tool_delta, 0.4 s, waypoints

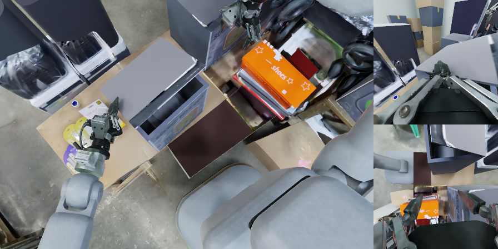R 139 759 432, -18 97 -18, -69 0 72, 88. L -221 801 252, 18 26 95, 98 1 -19, 0. Camera 1204, 0 98 21, 100 0 0

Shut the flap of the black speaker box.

R500500500500500500501 L443520502500499499501
